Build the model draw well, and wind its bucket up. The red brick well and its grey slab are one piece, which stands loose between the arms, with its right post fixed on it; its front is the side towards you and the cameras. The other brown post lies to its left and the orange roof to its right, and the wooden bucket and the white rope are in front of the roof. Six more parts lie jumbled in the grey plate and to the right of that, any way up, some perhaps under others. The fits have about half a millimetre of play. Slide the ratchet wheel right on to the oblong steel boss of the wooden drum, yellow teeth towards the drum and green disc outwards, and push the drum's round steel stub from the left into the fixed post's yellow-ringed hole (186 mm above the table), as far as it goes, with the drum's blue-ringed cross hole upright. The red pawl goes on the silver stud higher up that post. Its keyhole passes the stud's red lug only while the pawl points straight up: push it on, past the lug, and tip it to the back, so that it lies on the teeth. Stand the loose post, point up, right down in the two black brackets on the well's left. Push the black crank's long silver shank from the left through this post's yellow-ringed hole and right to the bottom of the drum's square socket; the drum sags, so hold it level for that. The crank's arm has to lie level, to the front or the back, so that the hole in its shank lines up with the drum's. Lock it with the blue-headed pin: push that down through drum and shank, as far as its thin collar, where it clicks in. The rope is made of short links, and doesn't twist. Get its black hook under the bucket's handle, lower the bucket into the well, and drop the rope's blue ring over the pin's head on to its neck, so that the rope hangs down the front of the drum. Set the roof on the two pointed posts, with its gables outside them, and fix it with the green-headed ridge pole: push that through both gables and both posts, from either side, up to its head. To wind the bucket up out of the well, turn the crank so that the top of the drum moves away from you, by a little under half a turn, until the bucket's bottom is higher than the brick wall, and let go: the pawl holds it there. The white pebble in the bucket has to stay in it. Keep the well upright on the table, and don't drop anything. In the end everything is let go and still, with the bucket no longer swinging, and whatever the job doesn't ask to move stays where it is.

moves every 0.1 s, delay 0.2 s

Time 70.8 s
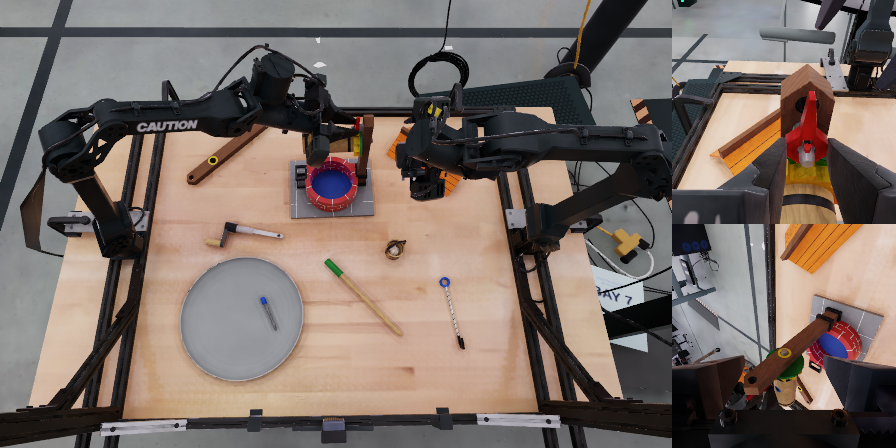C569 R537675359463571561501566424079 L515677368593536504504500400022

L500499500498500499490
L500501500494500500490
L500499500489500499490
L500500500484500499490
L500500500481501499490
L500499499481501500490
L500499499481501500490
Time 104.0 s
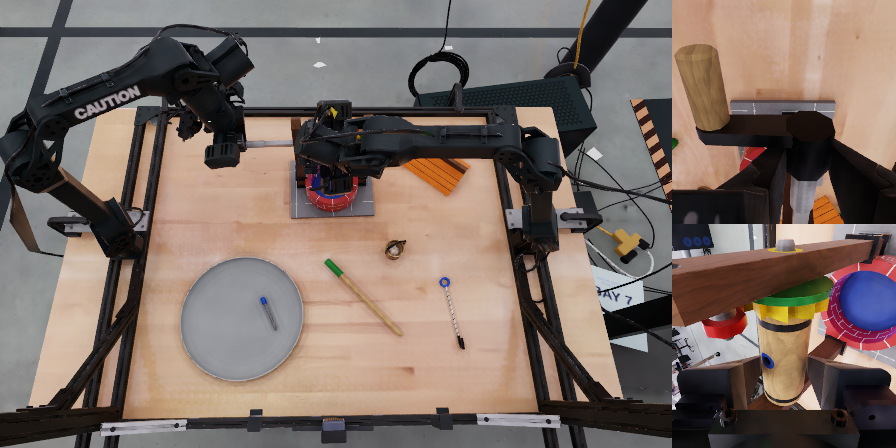C569 R497689370469570564502568427044 L457690367526596500498501600022

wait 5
L501500501
hold
L503500500
L505500500
L505500501
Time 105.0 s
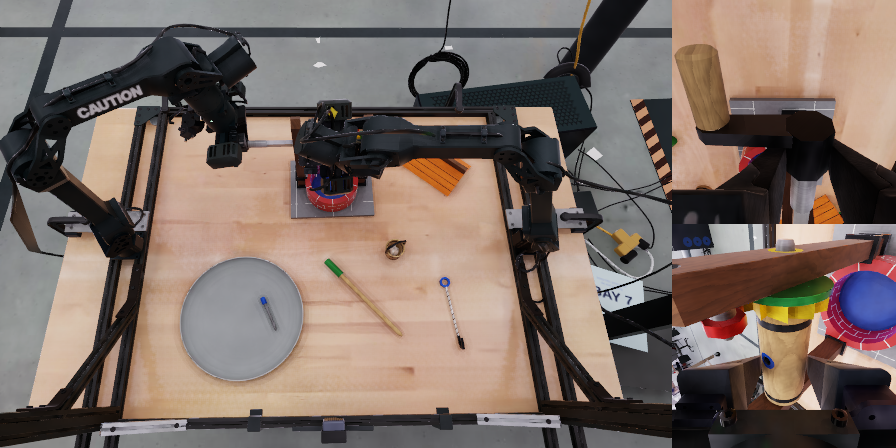C569 R497689370469570564502568427044 L457690367527596500498501600022

L504500500
L504500500
L504500501
L503500500
hold
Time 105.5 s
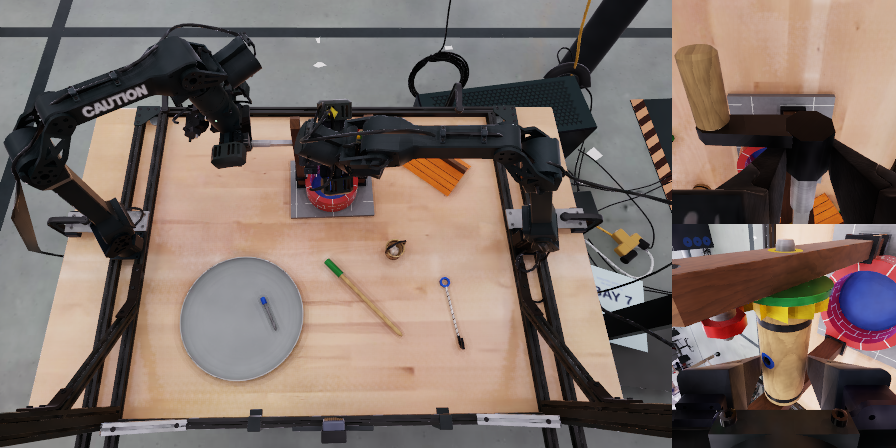C569 R497689370469570564502568427044 L459691368526597500498500600022

hold
hold
hold
L502500500
L505500501
L509500500
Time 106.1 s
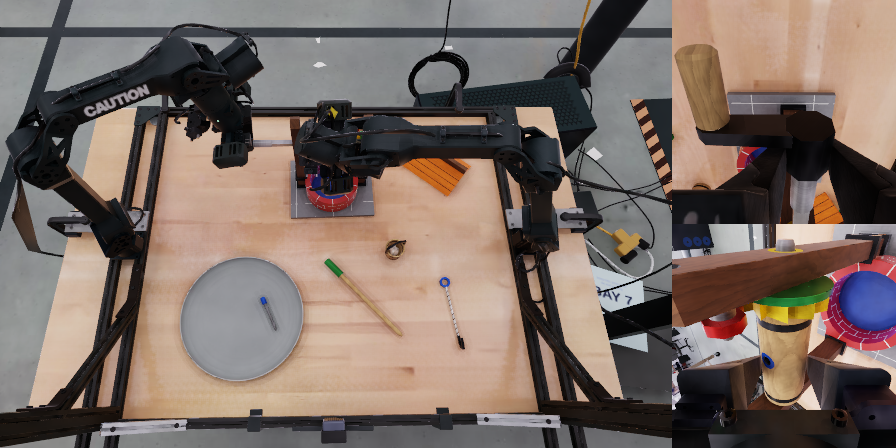C569 R497689370469570564502568427044 L460691368526597500498500600022

L512499500
L513499500
L512500500
L509500500
L508500500499499499490
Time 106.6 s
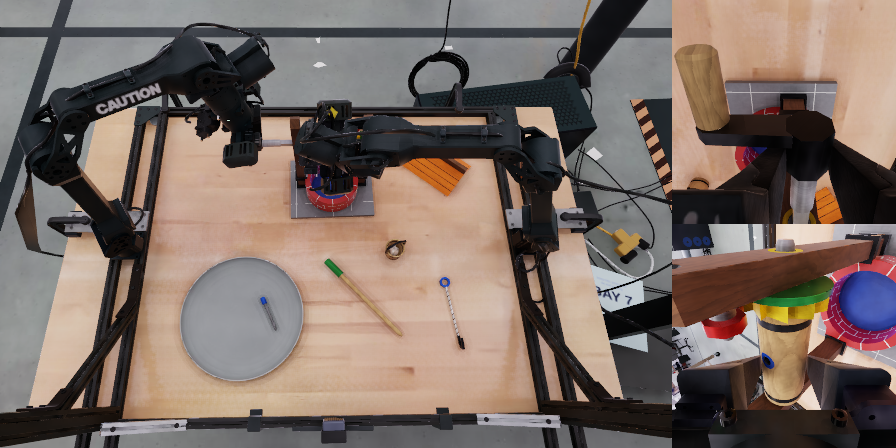C569 R497689370469570564502568427044 L466690368526597500498500600022

L508500500
L508500500
L506499501
L505499501
L506500500
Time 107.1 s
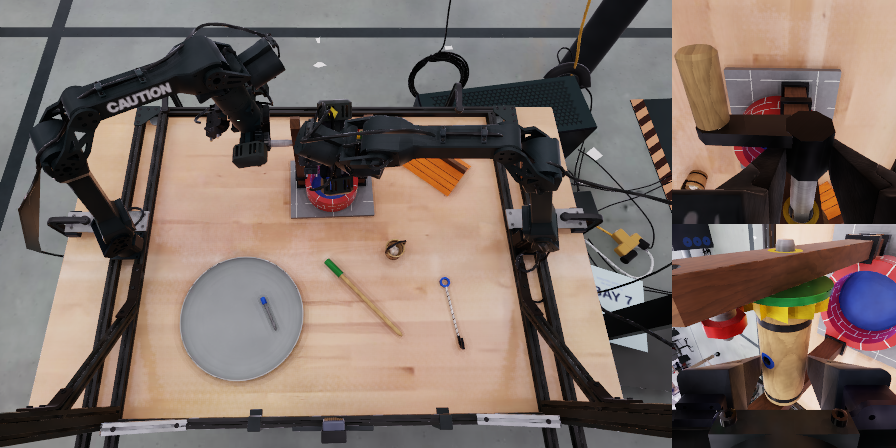C569 R497689370469570564502568427044 L469691368527596500497501600022

L506500500
L505500500
L504499500
L503500500
L503500500
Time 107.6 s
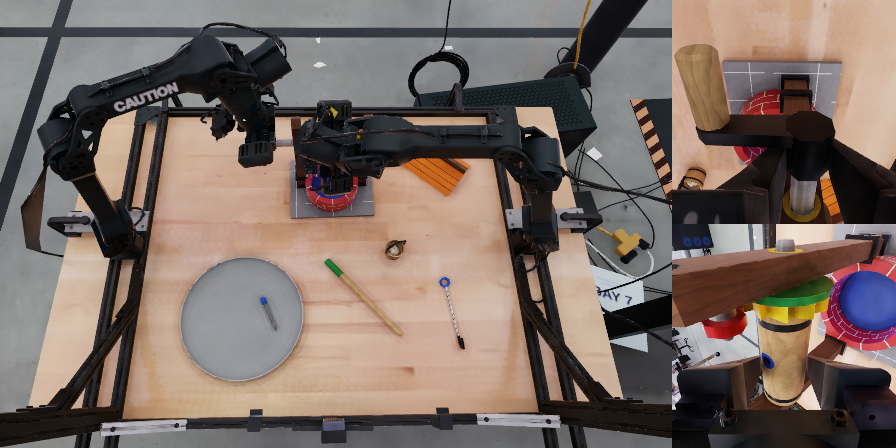C569 R497689370469570564502568427044 L471691368527596500497501600022

L505500500
L506500500
L508500500
L505500500
L504500500
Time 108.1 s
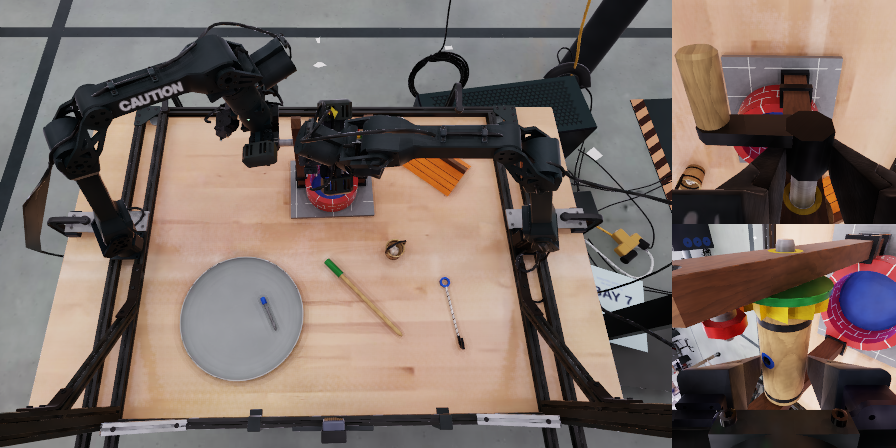C569 R497689370469570564502568427044 L474691368526596500497501600022

L504500500
L506500500
L504500500
L502500500
hold
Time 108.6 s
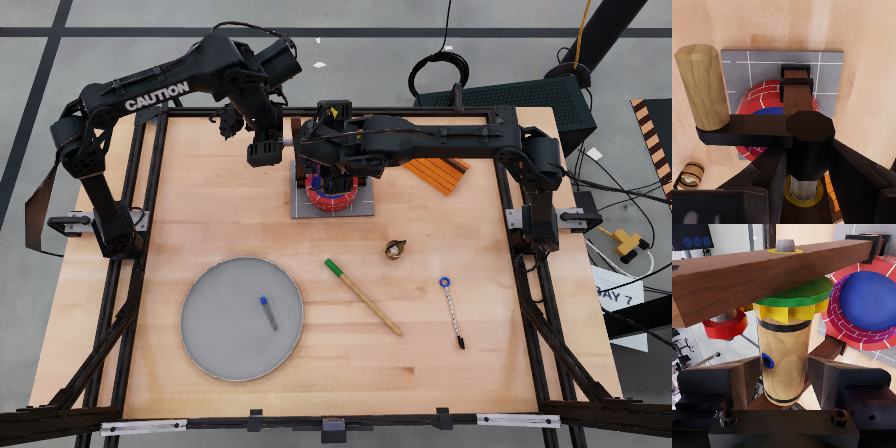C569 R497689370469570564502568427044 L475690368526597500497501600022

hold
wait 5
R500499500500500500527 L501500500500501500521
R500499499500500500527 L500500500500501500521
R500500500500501500524 L500500500500500499518
R500500500500501500506 L497501500
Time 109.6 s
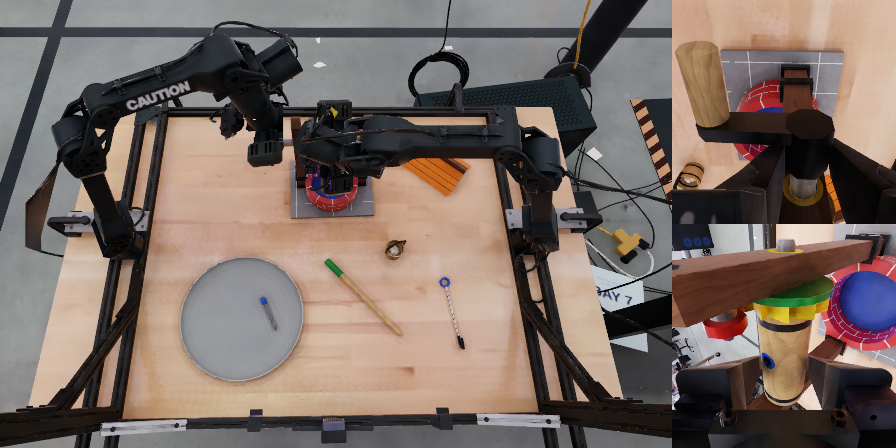C569 R497689370469570564502568427064 L476690368527596500497501600039

L497500500
hold
hold
hold
hold
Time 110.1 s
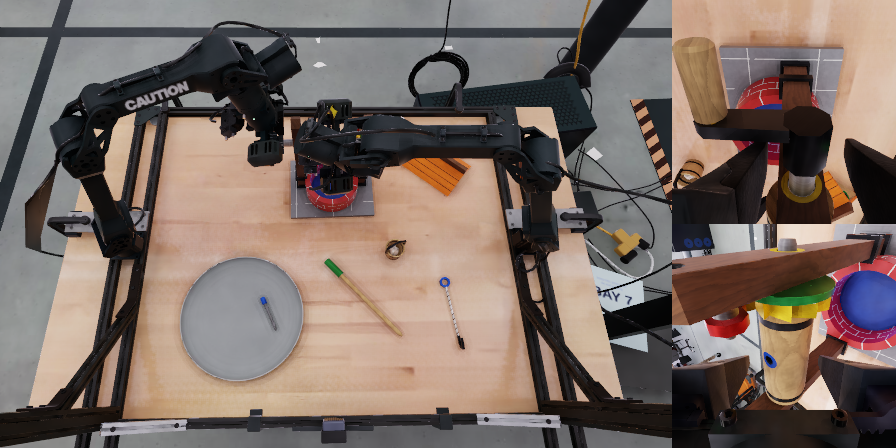C569 R497689370469570564502568427069 L475690368527596500497501600042

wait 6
R505493490500500502500
R515482472500501504500
R518479467500501505500
R511488482500501503500
R503498497
hold
hold
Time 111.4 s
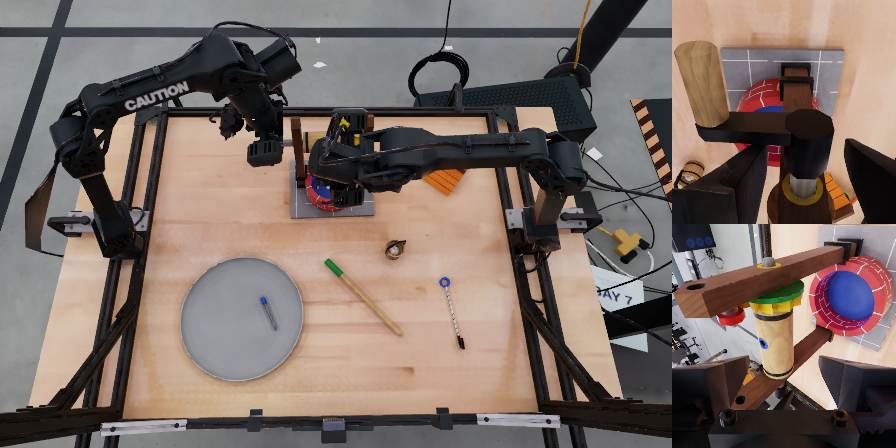C569 R502683360466568565497568427069 L475690368527596500497501600042

hold
R501501499
R501503495499500500500
R501504489498501502500
R501507484498501502500
R502509479497502503500
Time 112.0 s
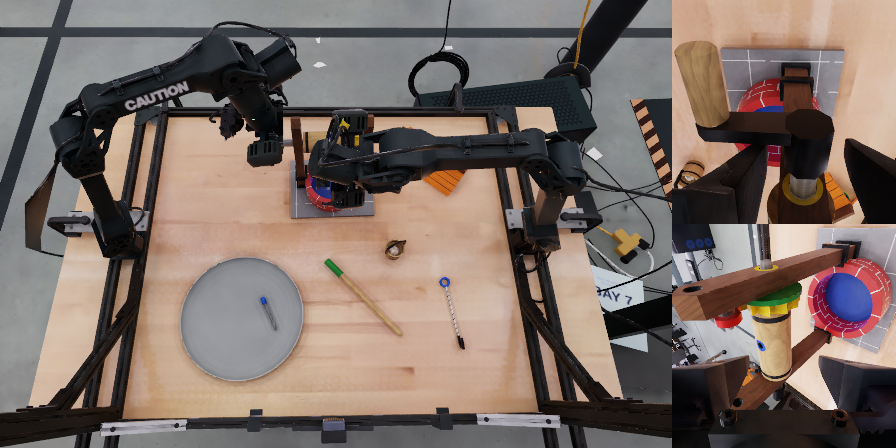C569 R502683359466569565497568426069 L475690368527596500497501600042

R504511474496503504500
R506512470496503505500
R508516467495503504500
R510517465495504505500
R513517463495505506500
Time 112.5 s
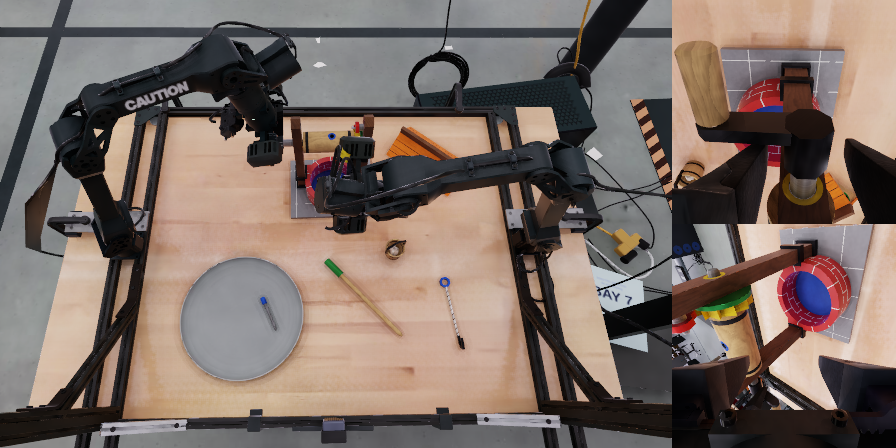C569 R505690345465570561489562422069 L475690368527596500497501600042

R516518461495505505500
R518519461494505506500
R521520461494505506500
R524521462495505506500
R526520463495506507500
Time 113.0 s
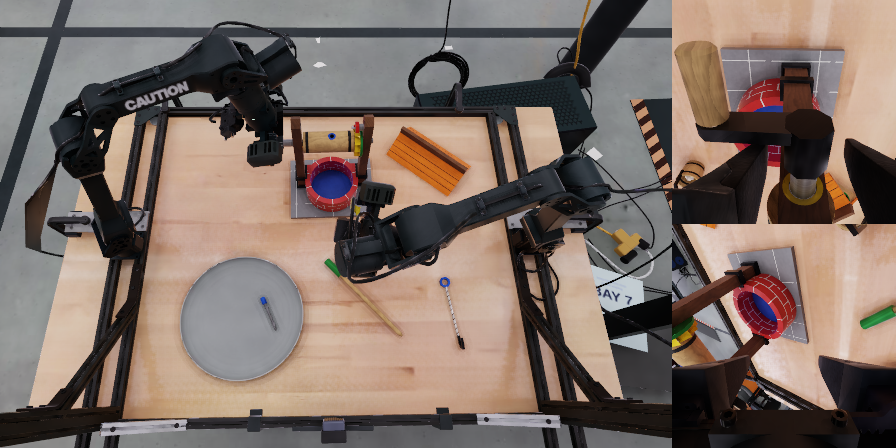C569 R513700325462573558477553418069 L475690368527596500497501600042

R530520465495506507500
R532521467494506507500
R533520471494506508500
R535519474495506508500
R536518477495506508500
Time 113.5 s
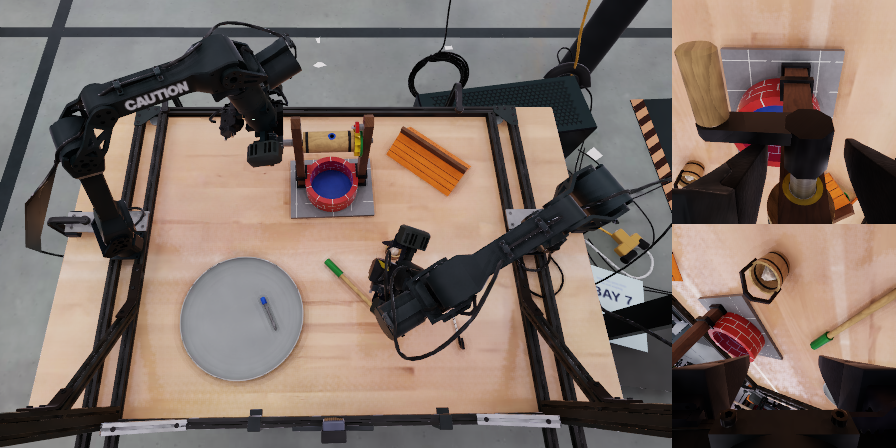C569 R529710308459573555463542417069 L475690368527596500497501600042

R536517481495506508500
R535516485495505509500
R534516489496505509500
R533515492496505508500
R532513495495505508500
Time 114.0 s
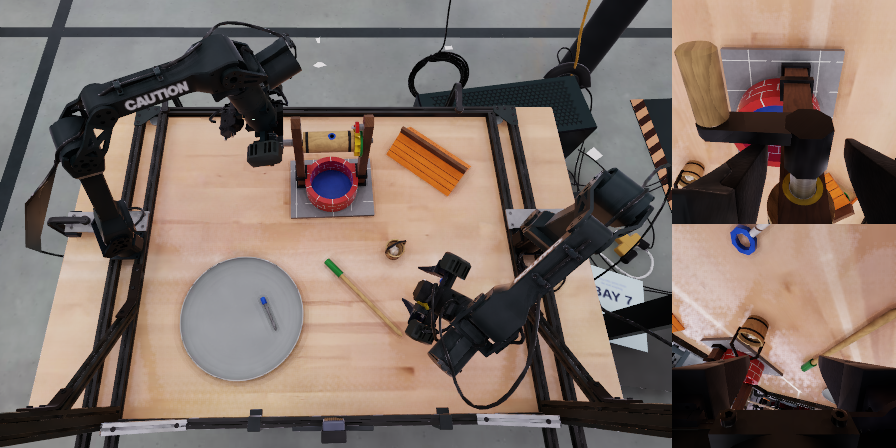C569 R545718300454571554451530418069 L475690368527596500497501600042

R530512498495504508500
R527511499495503508500
R524509502496503508500
R522508503496503508500
R519507503496503507500
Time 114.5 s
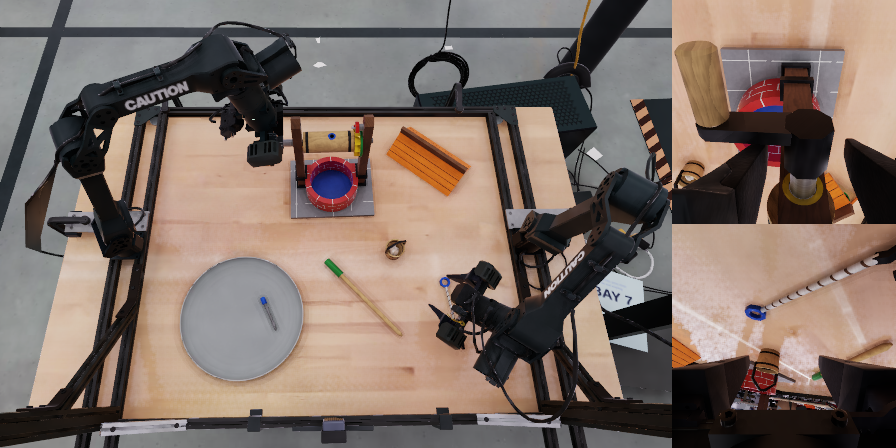C569 R560724298448568551442516420069 L475690368527596500497501600042

R516506504496502506500
R513505505497502506500
R511504504497501505500
R509503503497501504500
R506502503498501502500
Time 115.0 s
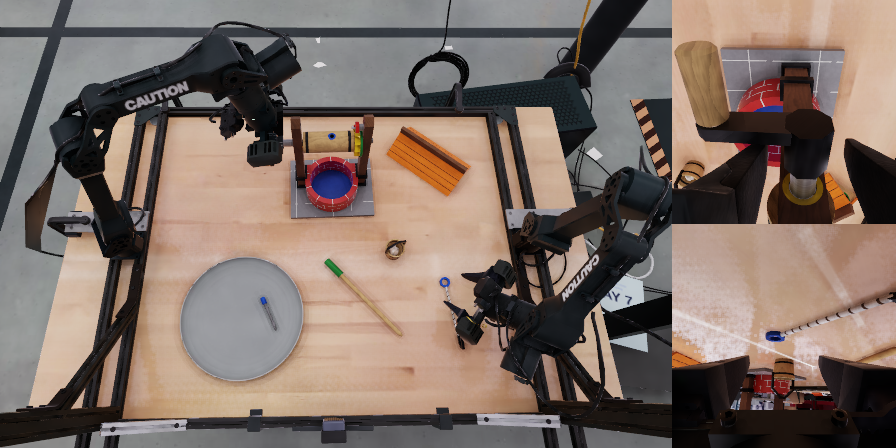C569 R569727300442565549437502422069 L475690368527596500497501600042

R503501502
hold
hold
hold
hold
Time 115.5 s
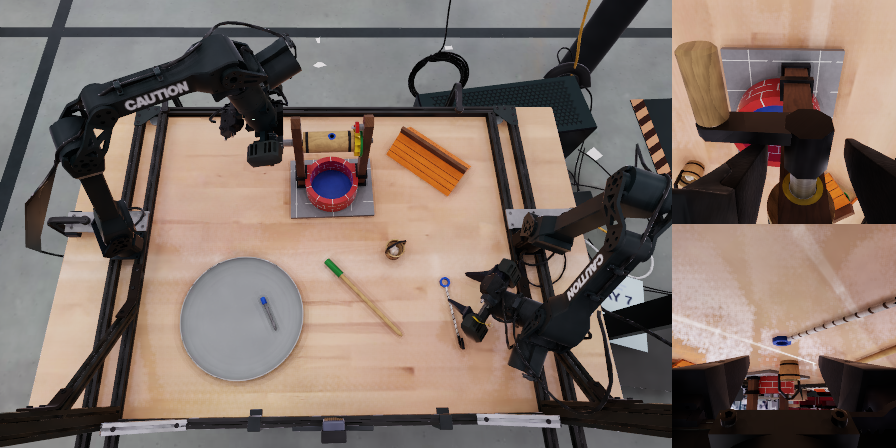C569 R570728301441565548437500422069 L475690368527596500497501600042

hold
L499491492505506498500
L495472473515517494500
L490457459523526490500
L488464465520522491500
L493484485510510496500
L498497498
hold
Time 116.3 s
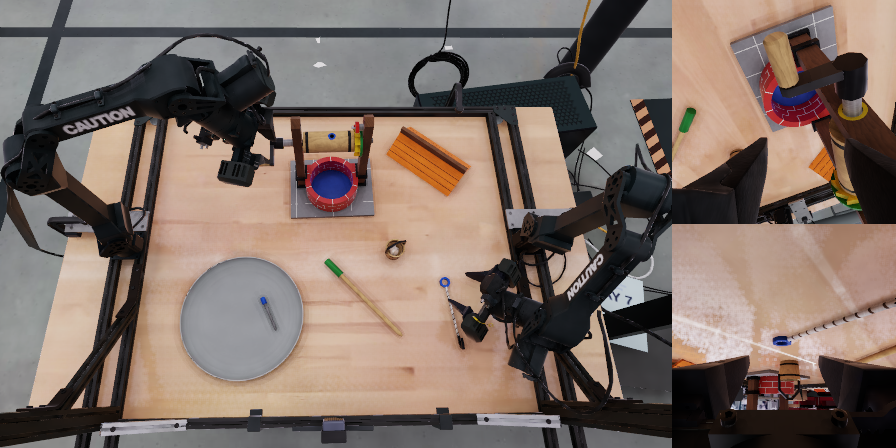C569 R570728301441565548437500422069 L473676355540590514526474593042

hold
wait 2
L506512488498505502500
L516541454494520506500
L517576413489537512500
L501596384486547516500
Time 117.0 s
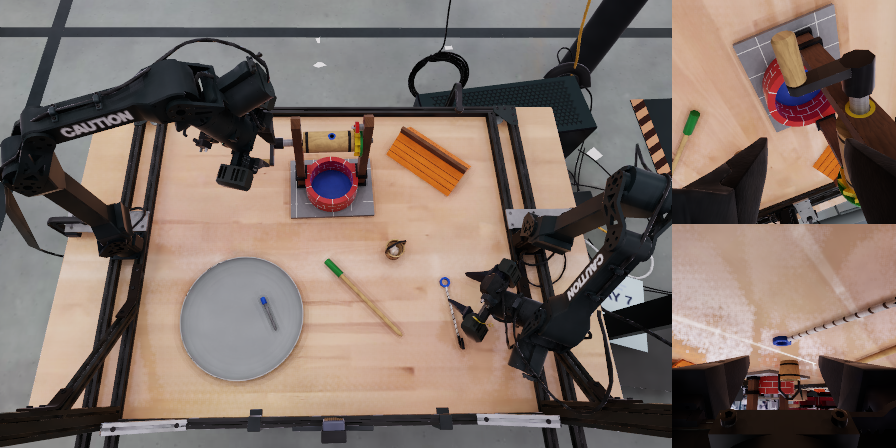C569 R571728301441565548437500422069 L474680351539592511531476592042

L476597380485548516500
L459581399487541514500
L463551438492526510500
L482520475497511504500
L498503496
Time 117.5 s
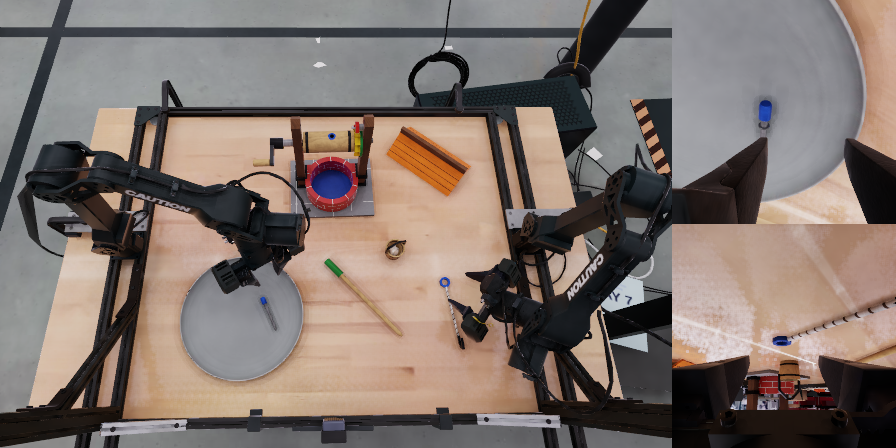C569 R571728301441565548437500422069 L465723298505595469588511546042

hold
hold
hold
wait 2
L500503500500501500490
L500504499500502500490
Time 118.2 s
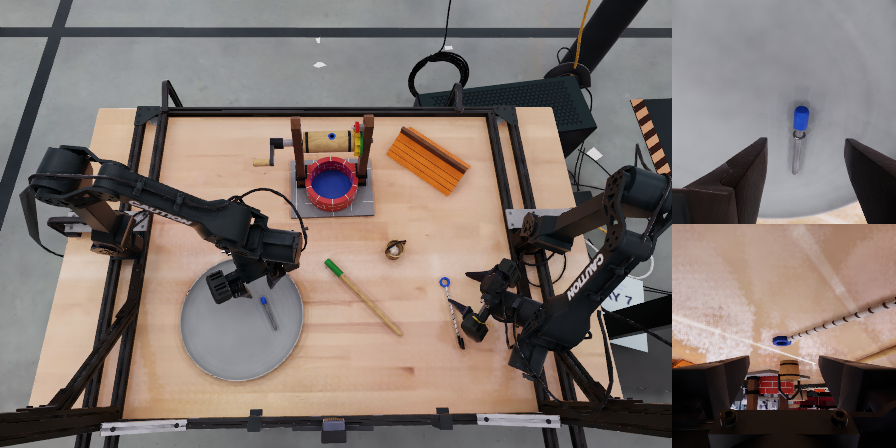C569 R571728301441565548437500422069 L464724297504595468589511545042

L500507498499502500493
L500508497
L500508498499502500500
L500505498
L500505498
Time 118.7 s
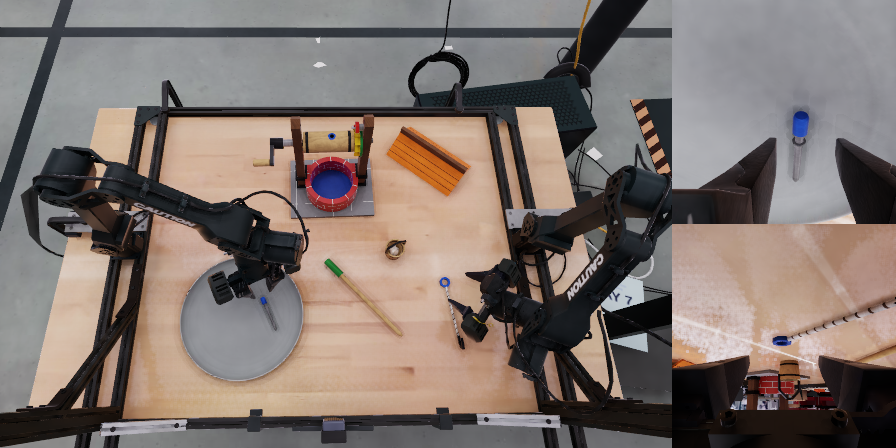C569 R570728301441565548437500422069 L465726296504595468590511543032

L500505498
L499506498
L499505498
L500505498
L500504498
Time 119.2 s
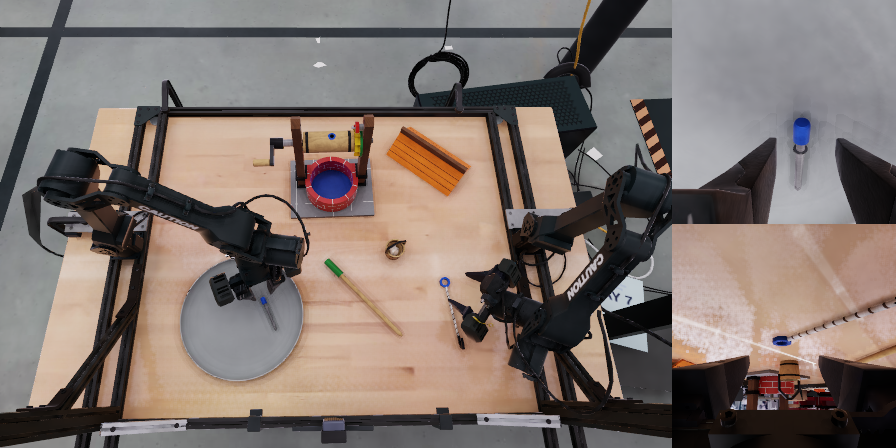C569 R570728301441565548437500422069 L465729296503594467591511541032

L500504499
L499504498
L499505498
L499505498
L500505498
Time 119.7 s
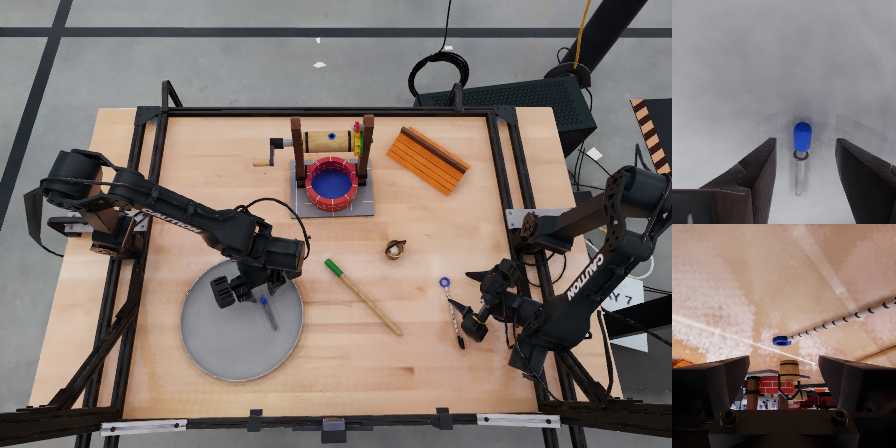C569 R570728301441565548437500422069 L465731295503594467591511541032

L500504499
L499504499
L499505499
L499504499
L499502499500500500468
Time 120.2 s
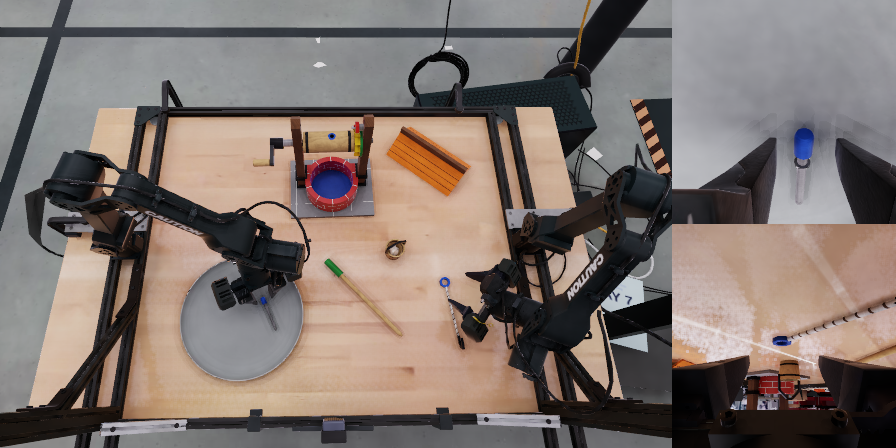C569 R570728301441565548437500422069 L465733294503594467591511541032

L499501499500500500468
L499501500500500501481
L500500500500500500491
L500500500500500500491
L500500500500500500491
